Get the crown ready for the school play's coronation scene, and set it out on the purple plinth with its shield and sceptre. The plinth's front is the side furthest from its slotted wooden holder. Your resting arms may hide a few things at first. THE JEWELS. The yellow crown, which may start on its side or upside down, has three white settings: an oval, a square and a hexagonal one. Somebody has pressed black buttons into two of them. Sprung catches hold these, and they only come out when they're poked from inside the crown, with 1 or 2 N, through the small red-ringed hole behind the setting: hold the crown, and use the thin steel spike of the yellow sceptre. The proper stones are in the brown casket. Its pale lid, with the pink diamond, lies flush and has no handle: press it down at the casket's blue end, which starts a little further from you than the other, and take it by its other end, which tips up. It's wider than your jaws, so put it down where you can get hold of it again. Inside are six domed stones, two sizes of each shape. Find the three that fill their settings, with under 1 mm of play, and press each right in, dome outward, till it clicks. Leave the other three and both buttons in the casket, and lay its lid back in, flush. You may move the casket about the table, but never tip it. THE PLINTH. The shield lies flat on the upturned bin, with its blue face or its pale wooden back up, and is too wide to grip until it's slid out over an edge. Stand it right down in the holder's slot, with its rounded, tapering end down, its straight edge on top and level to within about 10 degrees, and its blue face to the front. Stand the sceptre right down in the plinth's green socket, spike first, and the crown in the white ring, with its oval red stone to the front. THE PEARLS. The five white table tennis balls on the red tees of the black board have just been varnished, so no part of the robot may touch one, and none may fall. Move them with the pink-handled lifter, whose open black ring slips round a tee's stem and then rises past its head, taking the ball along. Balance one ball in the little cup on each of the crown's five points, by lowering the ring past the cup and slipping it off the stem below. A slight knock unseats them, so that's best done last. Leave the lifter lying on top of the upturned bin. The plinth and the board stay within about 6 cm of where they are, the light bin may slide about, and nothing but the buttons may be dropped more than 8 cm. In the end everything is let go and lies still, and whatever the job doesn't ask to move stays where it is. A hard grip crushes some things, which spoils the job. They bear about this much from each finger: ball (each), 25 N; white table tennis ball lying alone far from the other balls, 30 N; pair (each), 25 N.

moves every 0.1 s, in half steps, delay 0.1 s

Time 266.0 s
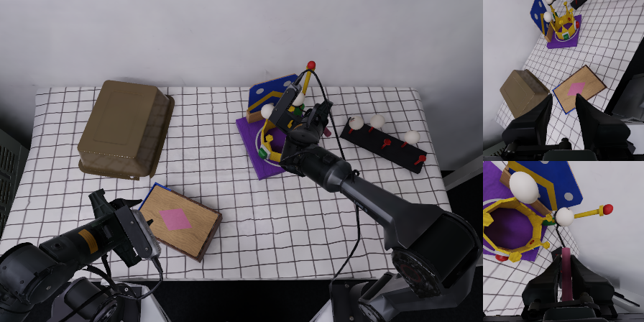C566 R548663350536562570544423546014 L456651288535576554548536420038

R488520497
R490520498
R491514496
R493510497
R495508498
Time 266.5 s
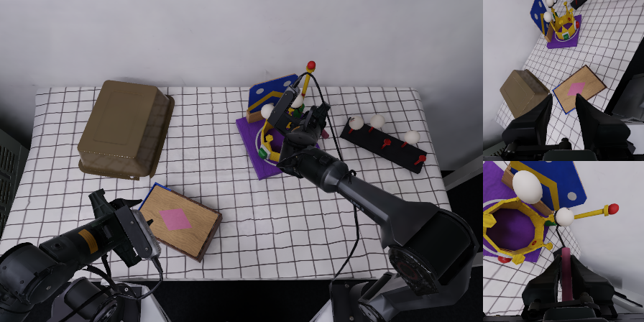C566 R548665350535562570545423546014 L456651288535576554548536420038

R495506498
R495506496
R497506497
R496504498
hold
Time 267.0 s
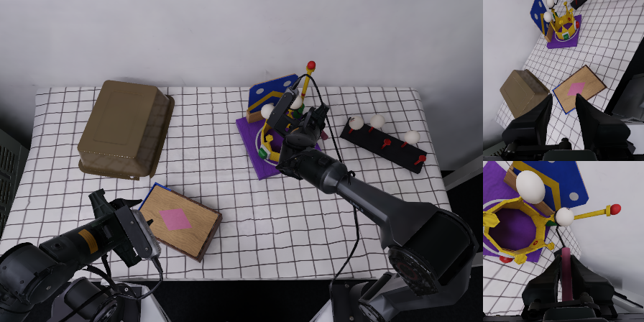C566 R547666349535562570544423546014 L456651288535576554548536420038

hold
hold
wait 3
R502508501497500501490
R504518502
R504524502
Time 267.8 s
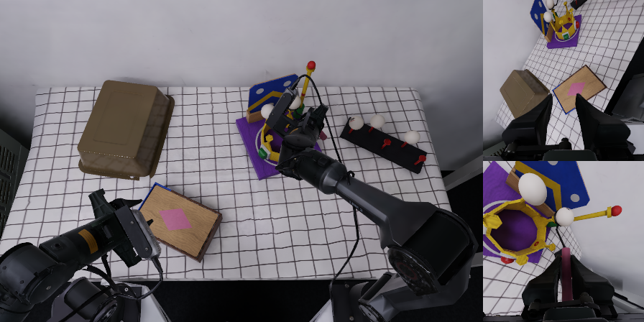C566 R547667349534563570544424547014 L456651288535576554548536420038

R502530501
R504528502
R504528502
R504524495
R504522491
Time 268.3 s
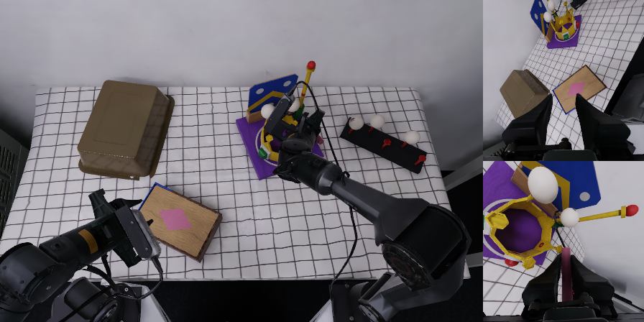C566 R546673349534563570544424548014 L456651288535576554548536420038

R509514480
R513508471
R514496465
R514482465
R514464469
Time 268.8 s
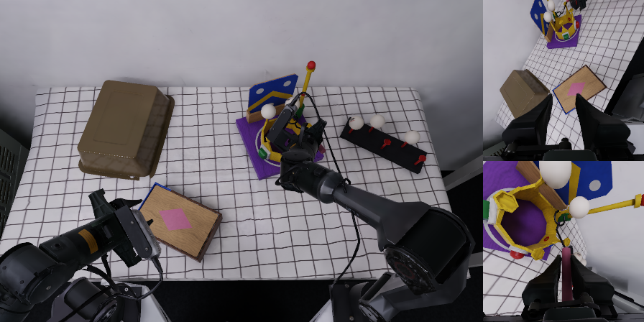C566 R548675344533564569544424548014 L456651288535576554548536420038

R518452471
R522446475
R526448477498504499490
R549456483501512503490
R571462488505520504490
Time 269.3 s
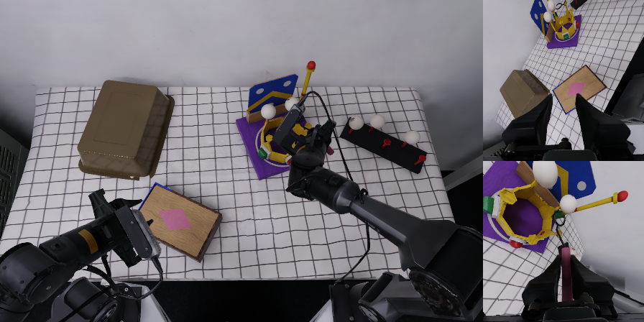C566 R551666340533563570544424547014 L456651288535576554548536420038

R567472493505520504490
R577486489504522502490
R586496489505524502490
R598498487505526502490
R576494493505520502490
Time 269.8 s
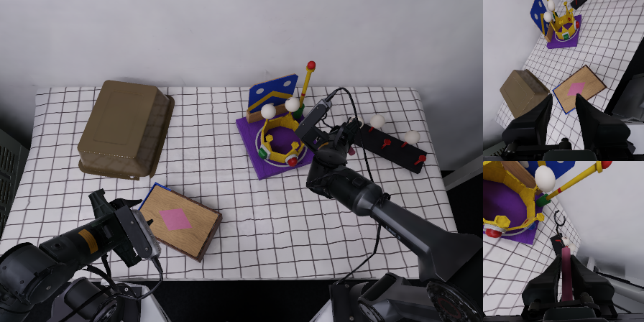C566 R566663338542562567552423538014 L456651288535576554548536420038

R572498491505518502490
R576502488505520502490
R588508485505524502490
R569504487504520502490
R568508485504520502490
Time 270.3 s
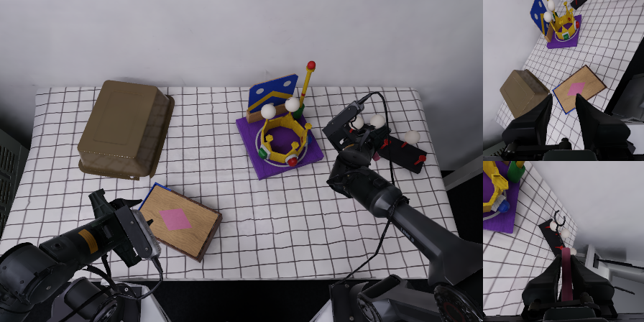C566 R583665336552561561558423527014 L456651288535576554548536420038

R573510480504522502490
R583516476502524501490
R566510479502520501490
R564514476502520501490
R568518471500522500490
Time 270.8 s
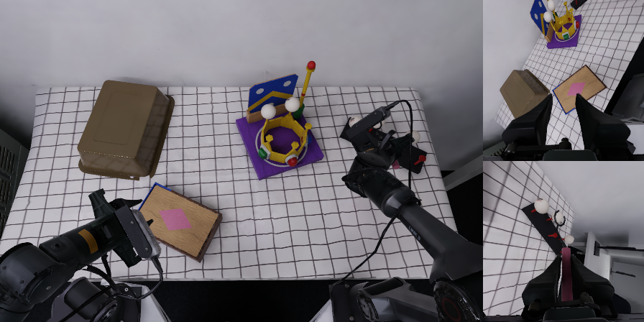C566 R595669333559561553561423520014 L456651288535576554548536420038

R577524465498524499490
R561520473498520499490
R557526471496518500490
R561536468493520501490
R565542463491522500490
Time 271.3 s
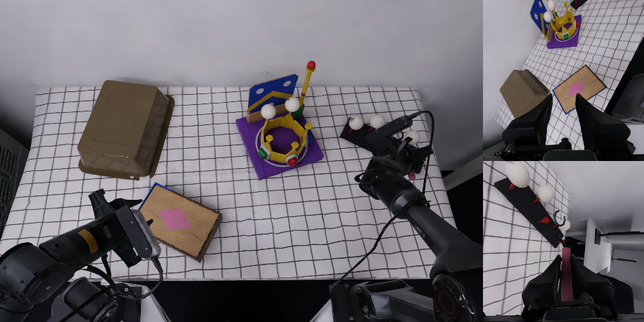C566 R608674327566562543563424512014 L456651288535576554548536420038

R556548468491520500490
R546550475493516501490
R529536485496510500490
R518534495497506501490
R510534502
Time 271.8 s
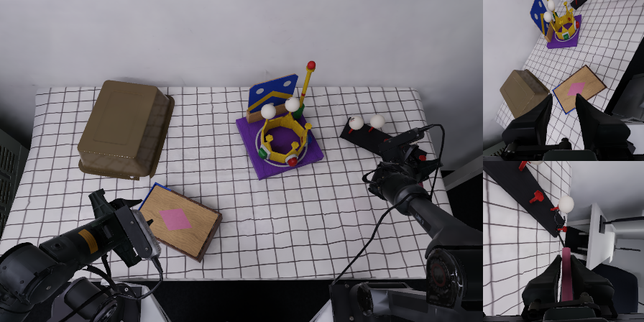C566 R616683323569564534565424510014 L456651288535576554548536420038

R509536504
R508528501
R509522500
R507518499
R507518499
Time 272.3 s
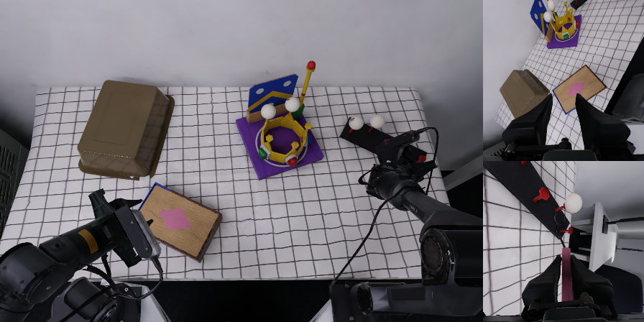C566 R616688324569564534565425510014 L456651288535576554548536420038

R508518497
R508520497
R508520497
R508514497
R509506495
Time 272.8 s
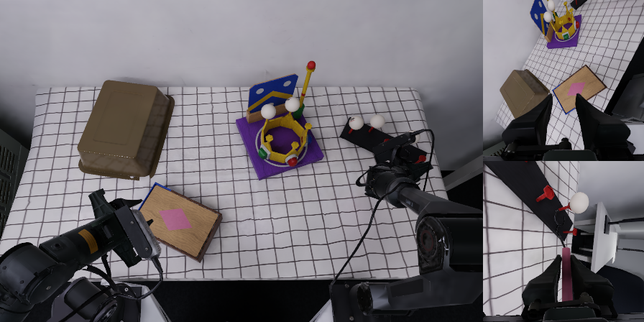C566 R616692325569564534565425510014 L456651288535576554548536420038

R508502493
R508502493
R508502493
R508502493
R505500494
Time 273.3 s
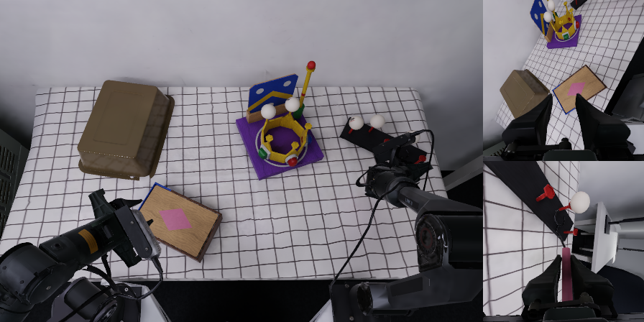C566 R617692325569564533565425510014 L456651288535576554548536420038

R504500495
R503500497
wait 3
R504498511503502497490
R510498522
R508496521
R507490527
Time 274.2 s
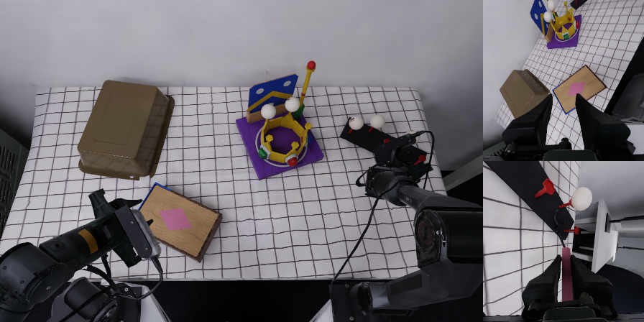C566 R618693326570564532565425510014 L456651288535576554548536420038

R507488527
R508490530
R505492522
R505492522
R505492524
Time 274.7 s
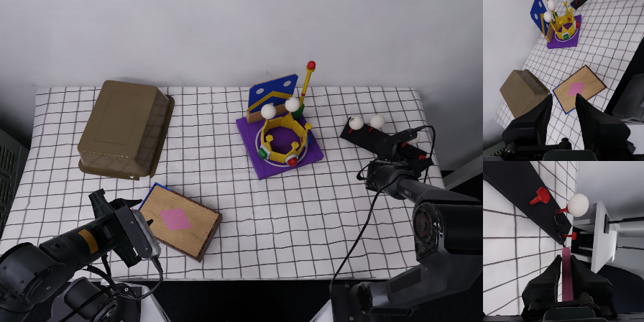C566 R619693329570563532565424508014 L456651288535576554548536420038

R506492527
R504492526
R503494519
R501496513
R498496510
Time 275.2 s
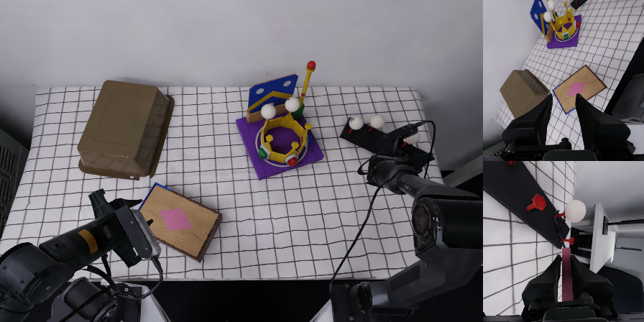C566 R621692332571563533564423509014 L456651288535576554548536420038

R498496510
R498496510
R498494510
R497496507
R498498505
R498500504
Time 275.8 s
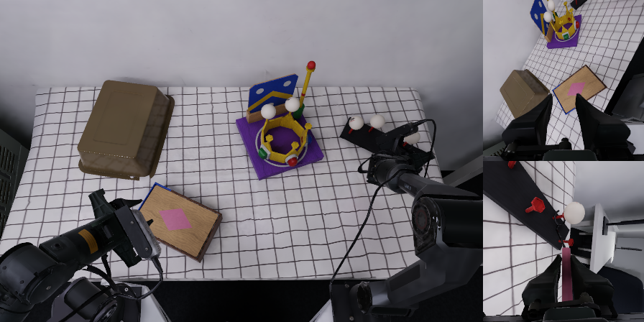C566 R620692333570563533564424508014 L456651288535576554548536420038

hold
hold
hold
R497490501
R497480501
R497472501
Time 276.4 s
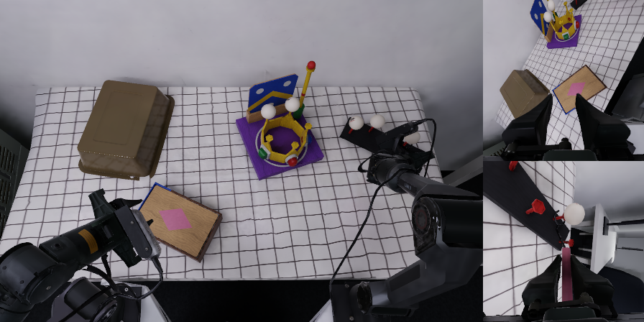C566 R620692333570563533565424509014 L456651288535576554548536420038

R500462500
R500458500
R501458498
R496444500501500498490
R491430500502498496490
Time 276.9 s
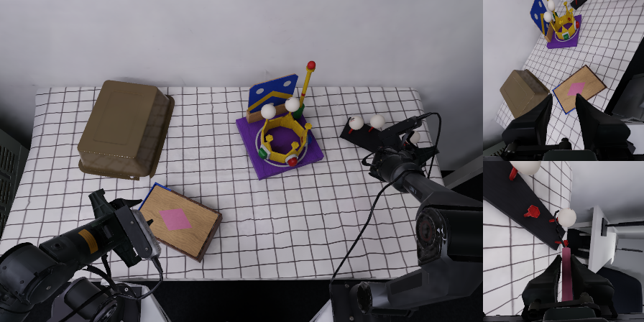C566 R620683334569564534565425509014 L456651288535576554548536420038

R461424518506488496490
R434424534508478497490
R419438538509472500490
R417450533507472499490
R420458526507474499490
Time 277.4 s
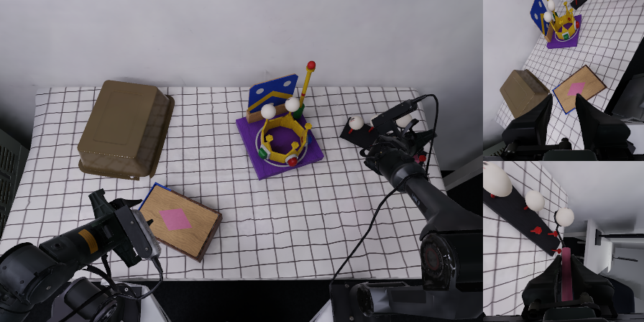C566 R608672340564562546563424515014 L456651288535576554548536420038

R444468517505482498490
R444470512505482498490
R433468512504480500490
R422464513504476500490
R441472509504482500490
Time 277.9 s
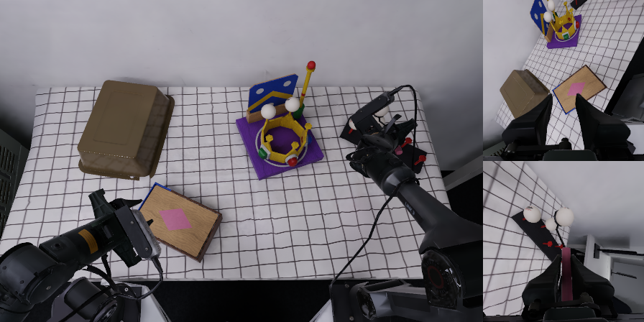C566 R592667344554560558560423524014 L456651288535576554548536420038

R441474504503482499490
R432474500503478499490
R419472499503474499490
R439476499503480499490
R438478496503480499490
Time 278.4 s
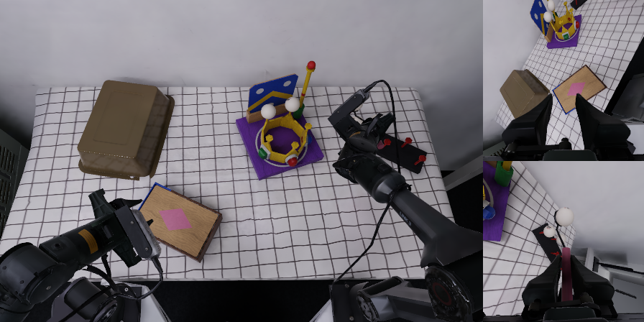C566 R579664345545560566556423532014 L456651288535576554548536420038

R432478491503478499490
R418474487503474499490
R439478490502480501490
R440482486500480500490
R434482481499478497490
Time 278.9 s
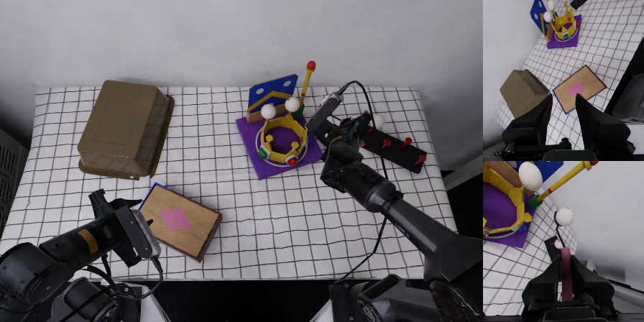C566 R564661343534560572549423541014 L456651288535576554548536420038

R419482476499472497490
R442484483501480498490
R444488477500480500490
R437490469498476499490
R433492468499474497490
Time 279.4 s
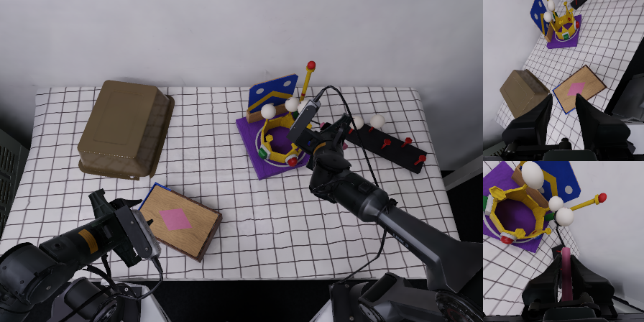C566 R552660339523561576542424549014 L456651288535576554548536420038

R435498464497474497490
R446504465496478494490
R457508465496480494490
R466510467496484494490
R477508474495488496490
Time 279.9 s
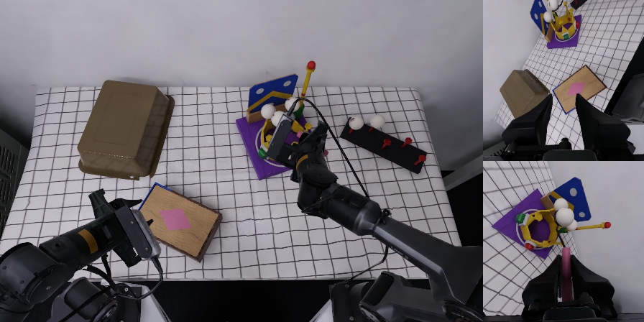C566 R539660333511562577531424557014 L456651288535576554548536420038

R487512481497492497490
R495516487
R497518488
R495518491501498498490
R494518493
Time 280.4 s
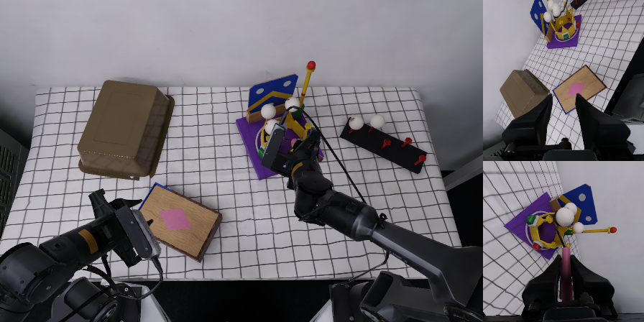C566 R537663331510563577529424559014 L456651288535576554548536420038

R494520493501496498490
R494520495
R495514496
R495510498
R495506498
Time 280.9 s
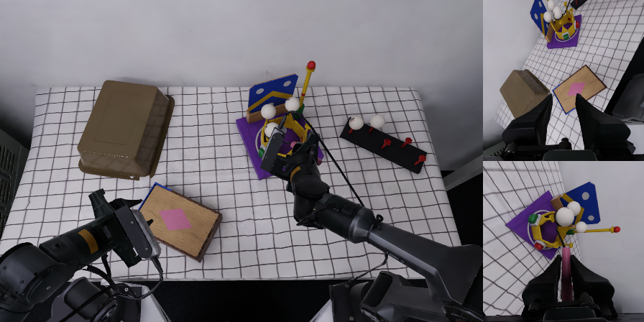C566 R537665330510563577528424559014 L456651288535576554548536420039

R497506497
R497506497
R497506497
R496504498
hold
hold
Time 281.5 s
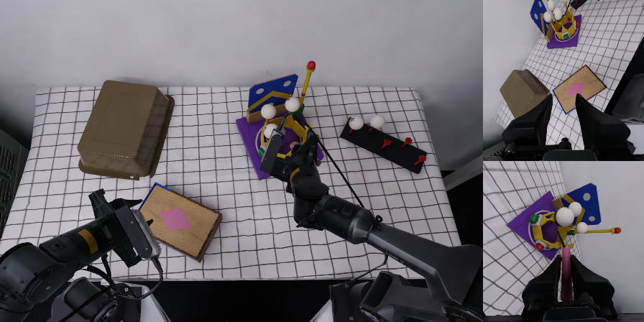C566 R537665330509563577527424559014 L456651288535576554548536420039

hold
hold
R500510500
R500520500
R500526500
R501526503
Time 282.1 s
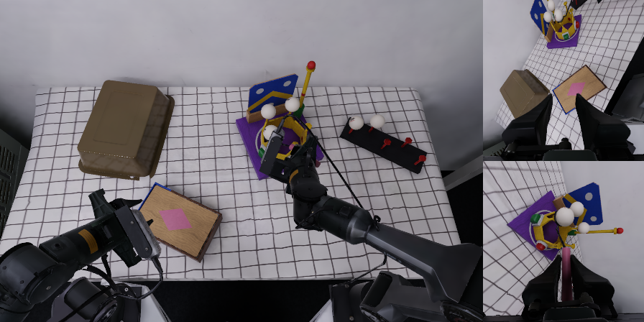C566 R537669330509563577527424559014 L456651288535576554548536420039

R501524503
R501524503
R503524499
R504524495500500500490
R513514486
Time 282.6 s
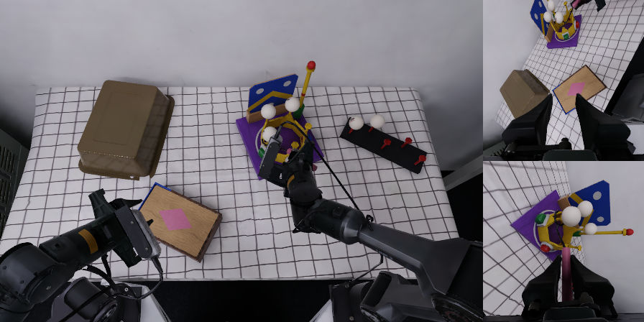C566 R537674329508564577526424560014 L456651288535576554548536420039

R521506477
R526496472
R526484472
R524468476
R526456477
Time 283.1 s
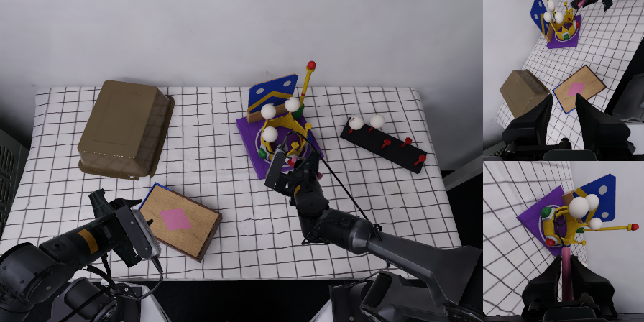C566 R540674324507564577526425560014 L456651288535576554548536420039

R528448482
R527446484
R538448498503512503490
R551452508506520507490
R571466519508530510490
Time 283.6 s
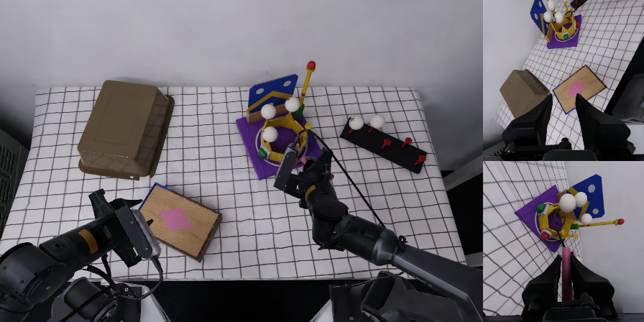C566 R546665323510562577530424558014 L456651288535576554548536420039

R585476525508536510490
R577484524508534510490
R578496522508534506490
R582506522505536502490
R580510521504534502490
